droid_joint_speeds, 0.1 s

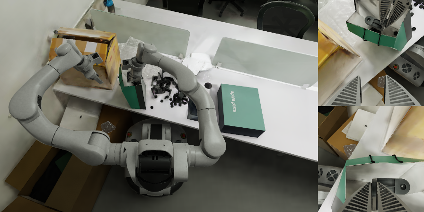R joints 18 6 -109 -49 52 -34 59, 583 188 205, 7 36 -93, 98 16 14, 9. L joints -70 68 144 -109 -49 61 -59, 502 357 318, 24 -13 -96, -80 -59 -12, 47. Camera -199 -8 1294, 47 0 -88, 2 -100 2

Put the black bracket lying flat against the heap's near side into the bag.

[-0.08, 0.06, -0.02, 0.11, -0.03, 0.05, -0.01, 1.00, 0.00, 0.00, 0.00, 0.00, 0.00, 0.00, 0.00, 0.60]
